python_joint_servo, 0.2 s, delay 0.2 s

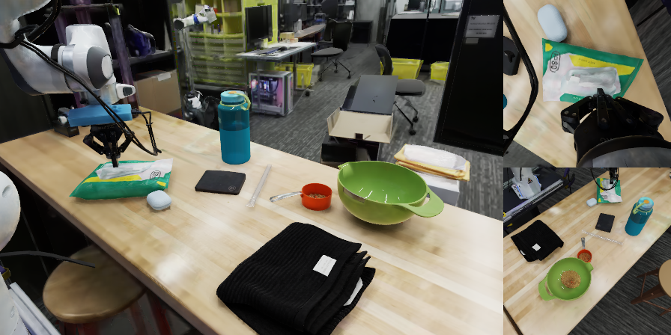R joints 23 16 16 -126 -7 142 -6, 434 354 64, 1 1 -100, -76 64 0, 1. Camera -8 -452 473, 70 54 -46, 60 -80 -3
arm.servo_j([0.403, 0.283, 0.278, -2.194, -0.120, 2.471, -0.112])
arm.gripper.move(0.001)

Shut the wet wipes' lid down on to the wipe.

arm.servo_j([0.363, 0.158, 0.289, -2.236, -0.068, 2.386, -0.224])
arm.gripper.move(0.041)
